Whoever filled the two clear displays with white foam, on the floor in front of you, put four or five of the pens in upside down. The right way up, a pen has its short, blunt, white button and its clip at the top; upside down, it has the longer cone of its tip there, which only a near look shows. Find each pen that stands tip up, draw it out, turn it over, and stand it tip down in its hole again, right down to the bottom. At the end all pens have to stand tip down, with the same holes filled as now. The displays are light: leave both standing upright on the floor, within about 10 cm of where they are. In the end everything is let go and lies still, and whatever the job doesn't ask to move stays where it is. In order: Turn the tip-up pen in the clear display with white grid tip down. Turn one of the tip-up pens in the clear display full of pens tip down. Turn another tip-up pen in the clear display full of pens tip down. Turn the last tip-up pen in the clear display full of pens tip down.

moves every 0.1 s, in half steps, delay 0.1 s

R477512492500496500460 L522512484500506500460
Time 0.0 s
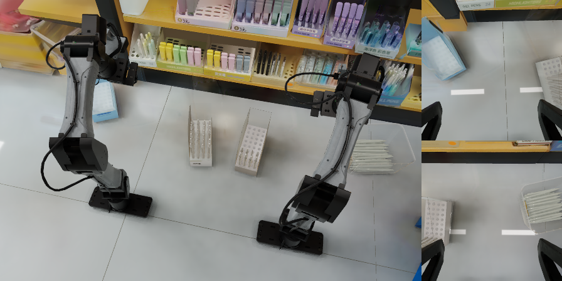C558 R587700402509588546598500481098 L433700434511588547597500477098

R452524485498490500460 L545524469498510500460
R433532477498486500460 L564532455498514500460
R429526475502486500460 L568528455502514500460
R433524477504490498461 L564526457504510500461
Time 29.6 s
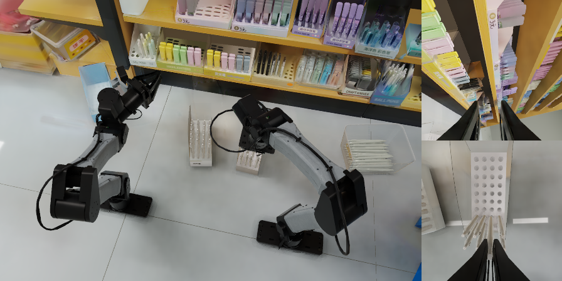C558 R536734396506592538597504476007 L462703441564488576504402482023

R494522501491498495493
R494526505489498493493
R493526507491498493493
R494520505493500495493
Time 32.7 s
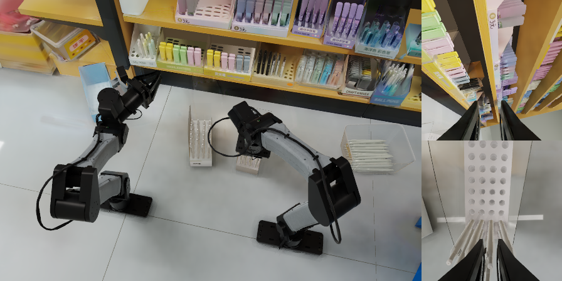C558 R535746398508594534597500477013 L462703441564488576504402482023

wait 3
R500488498
R500478498
R500456496
R498434496
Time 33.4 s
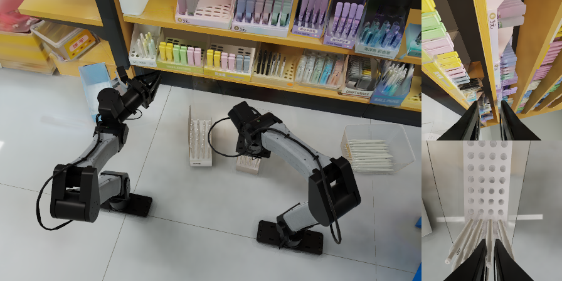C558 R535746397509594534597499477010 L462703441564488576504402482023

R468440501500496502500
R442460502496490500500
R422484502492486499500
R416500506490488499500
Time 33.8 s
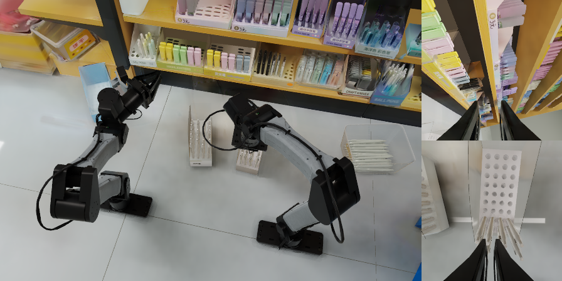C558 R529737399505593536598501482010 L462703441564488576504402482023

R414502507490492501500
R410498509492494503500
R436498506494498503500
R436502506494498501500
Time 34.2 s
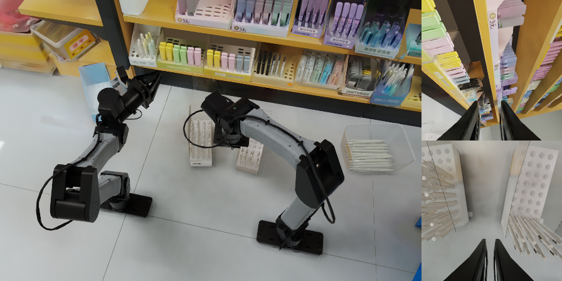C558 R515737401503594533599501490010 L462703441564488576504402482023

R432502507494498501500
R416502508494494501500
R434504505494496501500
R448508501494496501500
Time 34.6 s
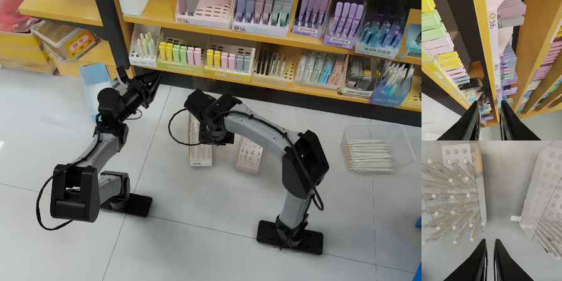C558 R504737402501595532600501494010 L462703441564488576504402482023

R458508502494498501500
R456510502494496501500
R458510502494496501500
R464510500494496499500
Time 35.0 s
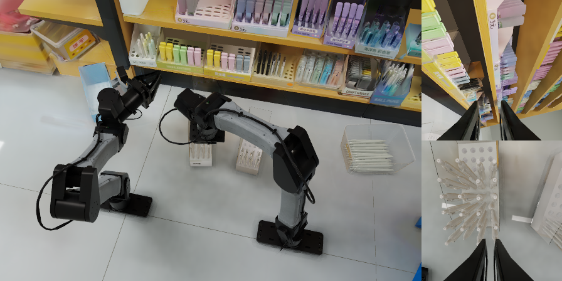C558 R498738403499595531600502497010 L462703441564488576504402482023

R470508499494498499500
R474508499494498499500
R476508498
R476510498496498498500
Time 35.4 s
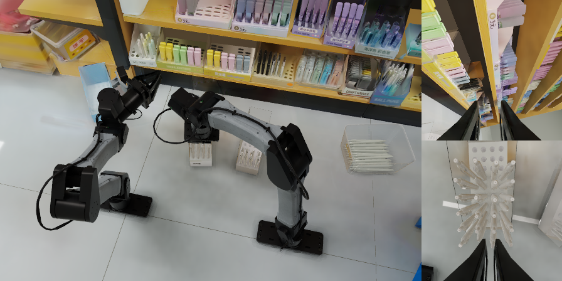C558 R493738404498595530600502499010 L462703441564488576504402482023

R476510496496496498500
R481510496
R486506497
R490506499
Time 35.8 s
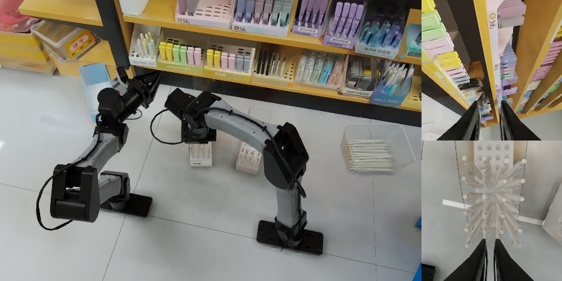C558 R491739404498596530600502500010 L462703441564488576504402482023

R490506499
R490506499
R492506499
R494506497
R498504496
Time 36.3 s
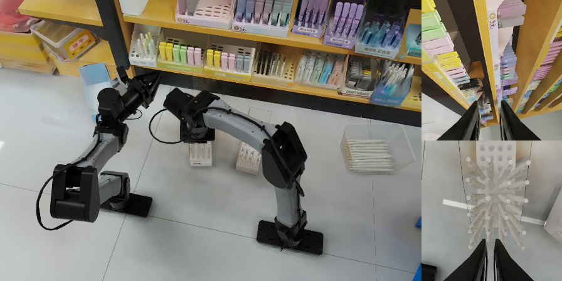C558 R490739404498596529600502501010 L462703441564488576504402482023

hold
hold
hold
hold
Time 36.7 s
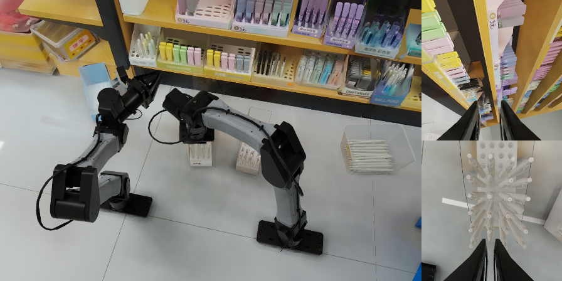C558 R490739404498596528600502501010 L462703441564488576504402482023

R500506498498500498500
R498512496
R497514494496500496500
R498516496
R500518498495500494500
R500518500495502494500
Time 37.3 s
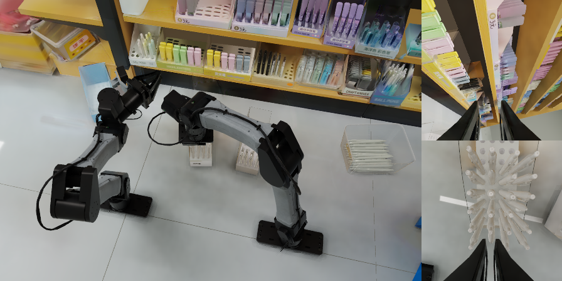C558 R490741403500596526600500502010 L462703441564488576504402482023

R500514500
R502512500
R502512500498500498500
R502516500498500496500
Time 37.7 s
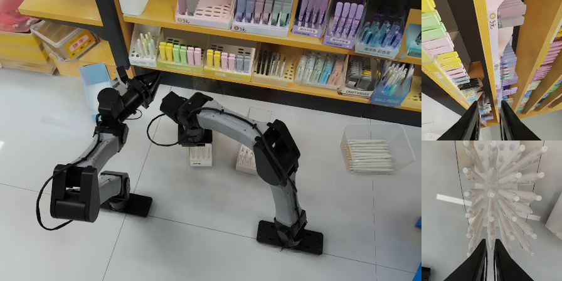C558 R490744403502597525600498502010 L462703441564488576504402482023

R502522498495500494500
R504518498
R504510500
R502504500
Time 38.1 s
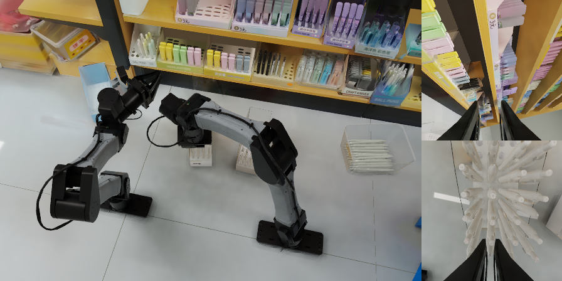C558 R490746403504597523600496502010 L462703441564488576504402482023

hold
hold
hold
hold
hold
hold
R504502500
R504502500
R504502500
R504502500
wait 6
R500500500502500500489
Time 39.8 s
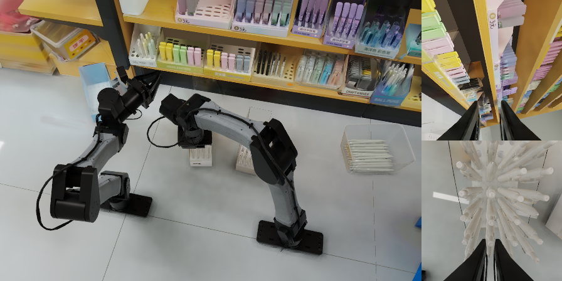C558 R490746403504597523600495502010 L462703441564488576504402482023

R500500500502500500489
R500500500500500500493
R500500500500502500493
R500500500500500500493
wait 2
R502482498
R504466498
R502440498
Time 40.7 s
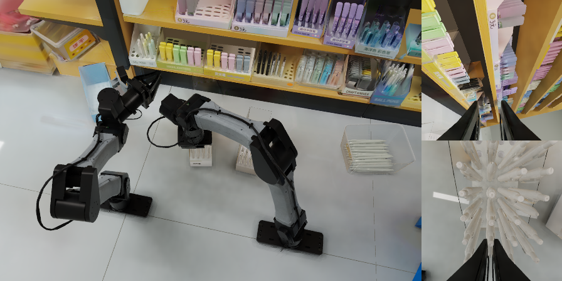C558 R490746403504597522600495502008 L462703441564488576504402482023

R502416500
R502402498
R504400498
R507408493
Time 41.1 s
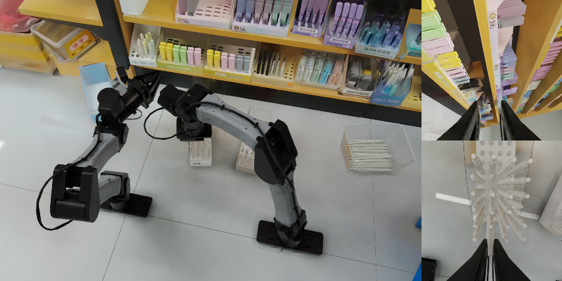C558 R489734404502597524600498502008 L462703441564488576504402482023

R517416486502500500493
R528422477504500502493
R531416473509500507493
R522420480511500511493
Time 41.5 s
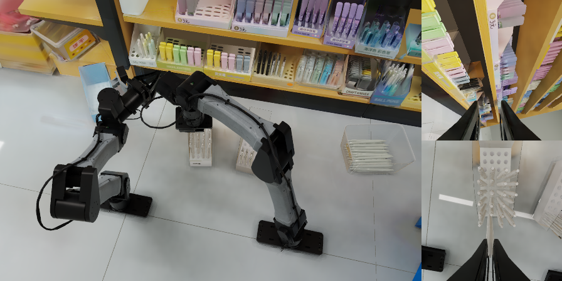C558 R490723403501597525600498502008 L462703441564488576504402482023

R524402483514500521493
R529398487515500529493
R531398491513500531493
R538402496506500542493
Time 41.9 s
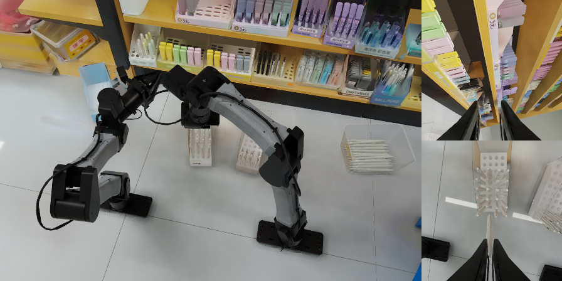C558 R494712400494596529600506501008 L462703441564488576504402482023

R541414504501498548493
R540434500503496554493 L522500482500516502516
R533450493508492558493 L545502463500532504516
R521460488514490561493 L559504446500546504509
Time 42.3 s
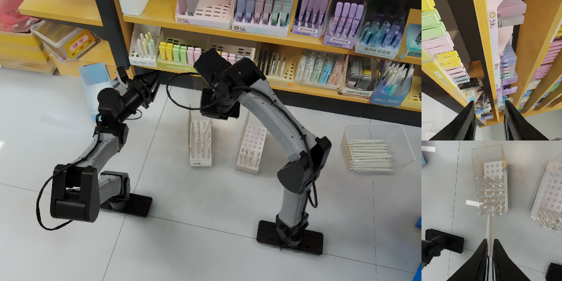C558 R504703401477593529597525496008 L463703440566488574504402482035

R512456497521490566493 L568504433500554504500
R505456506525490568493 L567504425500556504500
R501456508529490569493 L566504419500558504500
R497456508531490569493 L560504416502558504500
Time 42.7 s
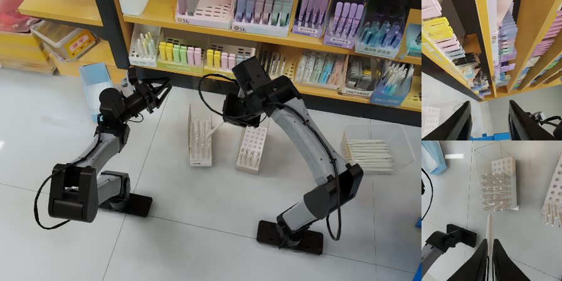C558 R512704398455583533587549494008 L471704432581490557502402481039

R497454508531488569493 L553506412503560506500
R495452511533488569493 L547506409503560506500
R493454511535488567493 L541510405501560506500
R489456507534486563493 L535510408501556506500
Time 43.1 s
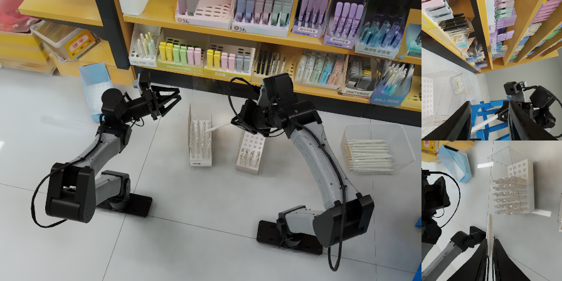C558 R517706398435565539569572495008 L478704421594492533499402480039

R487452507534488559493 L528510415501552506500
R487446507531488551493 L521510428501544506500
R489448507531490553493 L521508448500530504500
R492452505534490557493 L525506465498518502500
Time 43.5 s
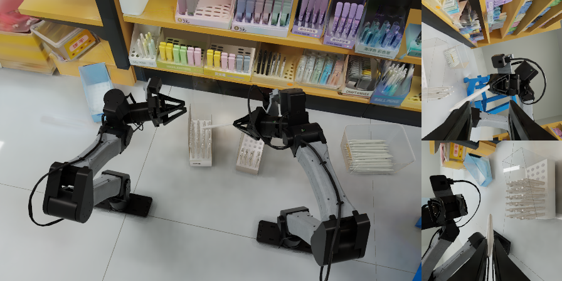C558 R518709398422545543550587500008 L482705410599494511497402480039

R492454503531492545493 L520504478498510500500
R492448501530490543493 L517504488
R490438503534492541493 L514502497
R494450501532494541493 L514502499
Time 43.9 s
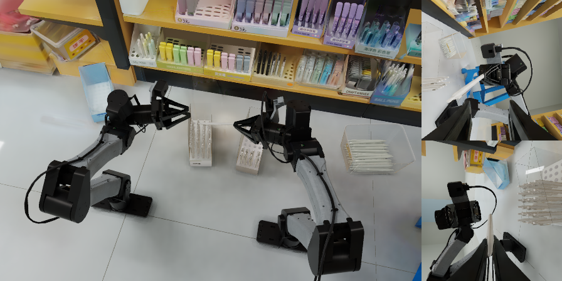C558 R518711399415526546531595503008 L485705406600495503495402480039

R496448498529494529493 L510504501
R496442498531494529493 L506502501
R496444498531494531493 L504502502
R496460496529496533493 L504502502
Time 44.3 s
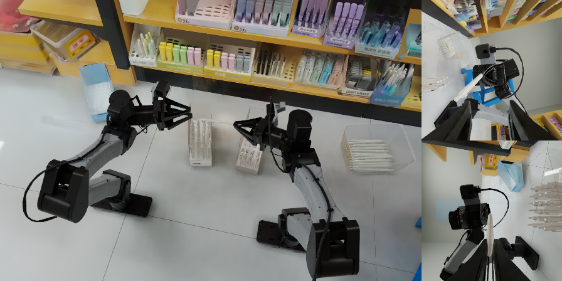C558 R518712400412511547517598507008 L486706406600495504495402480039

R498458498525496524493 L504502500
R498444496528496515493 L504502500
R497436494529496509493
R497450492525496506493
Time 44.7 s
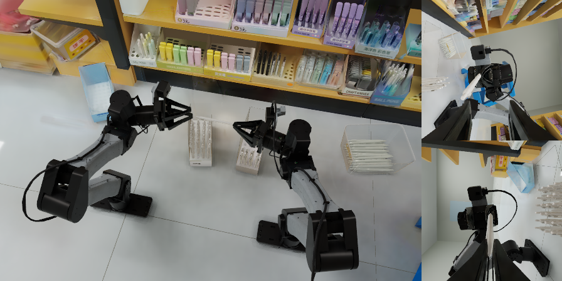C558 R518712400412501547506599510008 L487706406600495504496402481039

R497462492519496504493
R497468494516496502493
R499474494512496501493
R500480496510498501493
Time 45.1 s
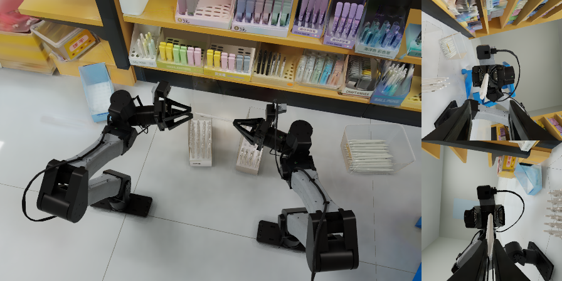C558 R518709400411496546504599516008 L487706406600495504496402481039

R500486498
R500488502
R502492502
R502496502
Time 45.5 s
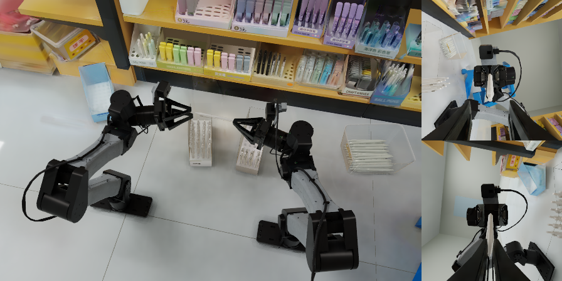C558 R517707399411495545504598519008 L487706406600495504496402481039

R500496502
hold
hold
hold
hold
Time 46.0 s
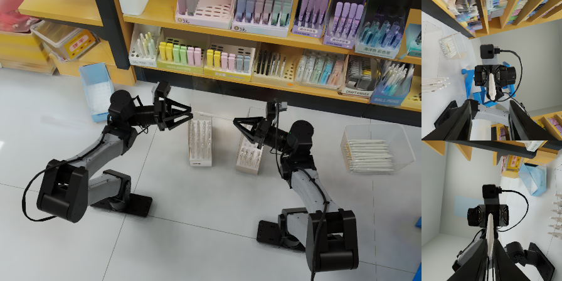C558 R517706399411494545504598520008 L487706406600495504496402481039

hold
L514496499502502502500
L524494496503504506500
L526492499503504506500
L522494504
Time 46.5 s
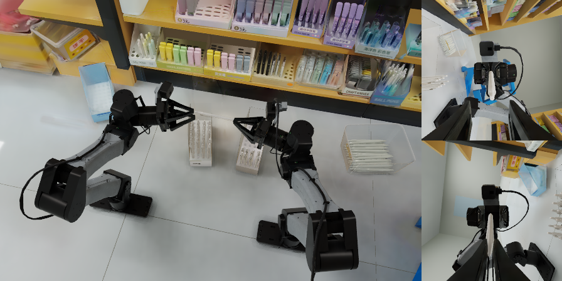C558 R517706399411494545504598520008 L489705404600496501496402480039

L521502506
L521504504
L519498506
L517496508
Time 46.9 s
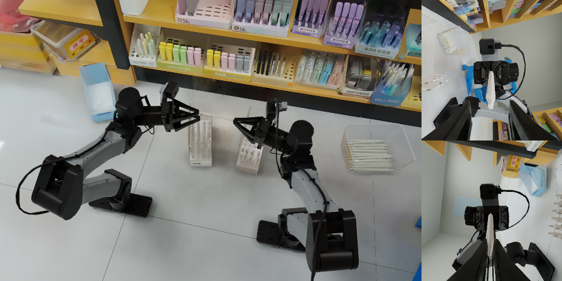C558 R517706399411494545504598520008 L492706403600498500498402480039

L517494508
L513494507
L507492507
L501492510502496500482
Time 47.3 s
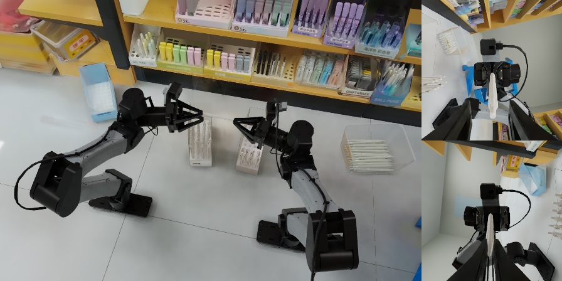C558 R517706399411494545504598519008 L495706403600498501498402480039

L499492508502498500482
L501492508502498498491
L501492506
L501492506
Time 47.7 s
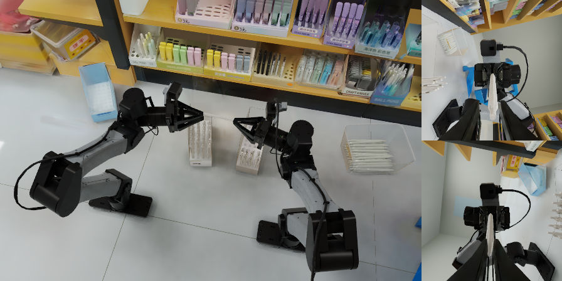C558 R517707399411494545504598519008 L495706403600498501499402480022

L499490506
L500490504502498498478
L500490504502500498478
L500496502500500500492
L500496502498500500493
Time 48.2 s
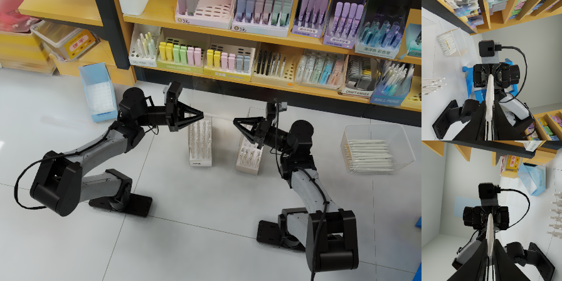C558 R518707399411495546504598519008 L495706404600498501498402479008

L500496502498500500493
hold
hold
hold
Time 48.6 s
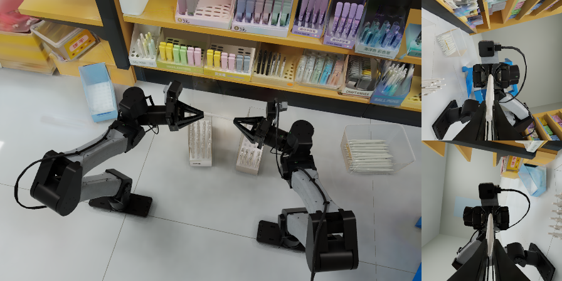C558 R518706400411494546504598519008 L495705404600497501498402479008

hold
hold
hold
hold
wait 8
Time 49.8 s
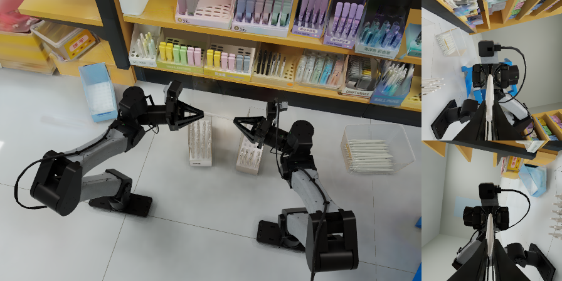C558 R518706400411494546504598519008 L495705404600497501498402480008

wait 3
R500502500500500498517
R500502500498500500517
R500500500498500500513
R500496500
R500496500 L502500496
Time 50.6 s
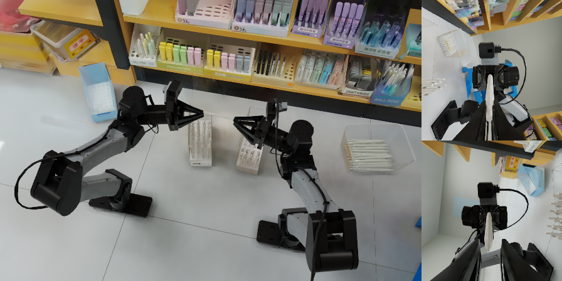C558 R518707400411495546505598519023 L495705404600498502498402481008

R500496500 L500500496
R530494499500504502500 L500500496
R560494498500506502500 L500500496
R558496496500506502500 L500500496
R545498506500512502500 L489496495503498512493
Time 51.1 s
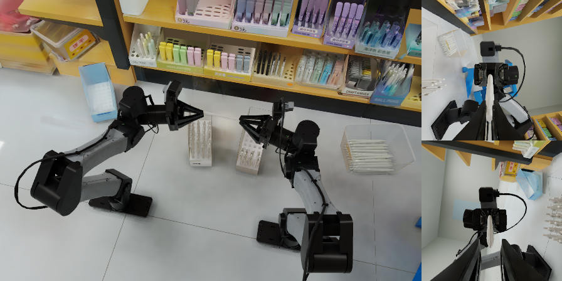C558 R524706401414495550505598519023 L495705404600498502498402481008

R534502517498518504500 L477490494502494524493
R526502517498518504500 L465484493502492536493
R520504514498514504500 L459492492499490546493
R509504507498508502500 L461518492490490555493
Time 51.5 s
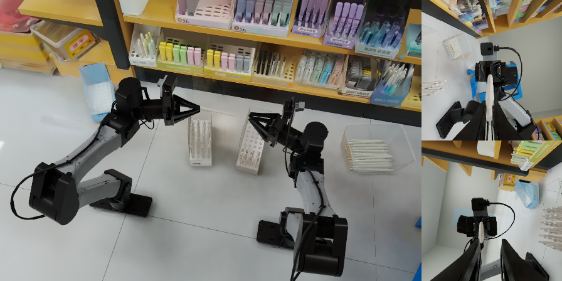C558 R529705403417494555506598519023 L492698405600505506507403475008

R506504503498506502500 L461538488484488562493
R506504503498506502500 L460546486482488564493
R506506503498506502500 L460546486484486564493
R504506504 L464544484485486566493
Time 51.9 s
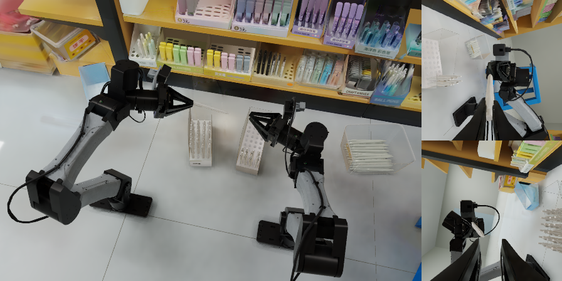C558 R529705403418494557506598519023 L487694405595529513531408476008

R504504504 L466540481487488566493
L470534481488488563493
L468532485490486563493
L471532487492484563493
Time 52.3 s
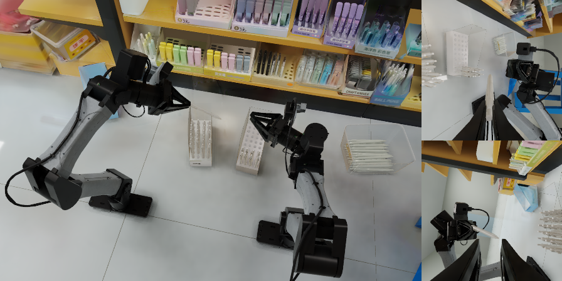C558 R530706403419494558505598518023 L485695404582554516557420482008

L473530493493482565493
L475532494493480565493
L476534498493478565493
L478536498492476563493
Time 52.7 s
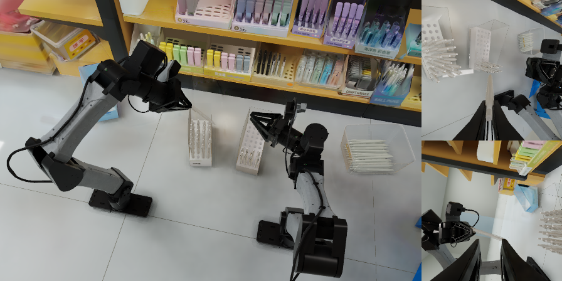C558 R530706403419493558505598519023 L486695403564574519577438484008

L478536498494474563493
L478540496498472562493
L477544494502472562493
L471546495505472552493
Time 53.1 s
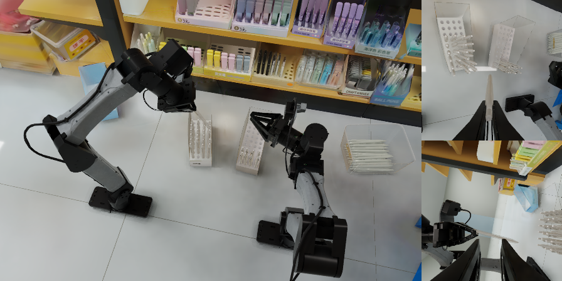C558 R530706403419493558505598519023 L489698402541588521591460489008

L468542497506474540493
L466536499507478529493
L470534499505482526493
L476538498503486526493
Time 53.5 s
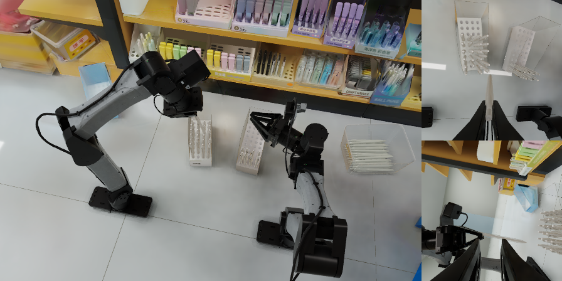C558 R530706403419493558505598519023 L489702401526593527596474496008

L478538498503488526493
L480538498503488526493
L479536496500490524493
L478528498500490520493
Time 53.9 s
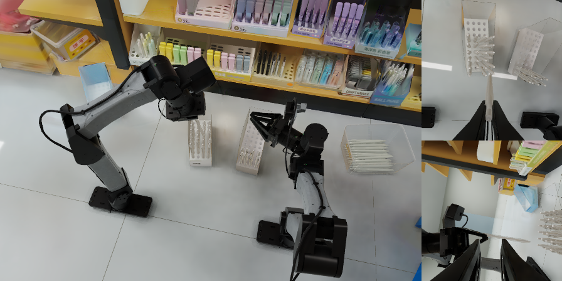C558 R530706403419493558505598519023 L489705401520593530598479499008

L476524498500492518493
L474520499500494516493
L476520496498496516493
L475520494498496516493
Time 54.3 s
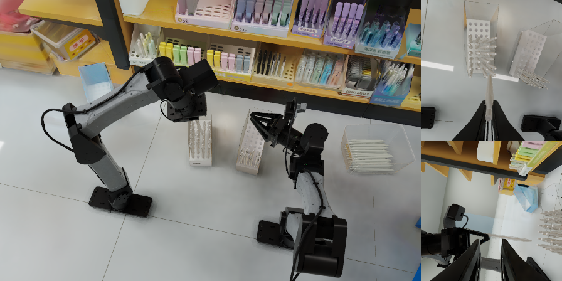C558 R530706403419493558505598518023 L489706401518593531598481501008

L475520494498496516493
L479518496499498514493
L486512497499498508493
L492504499
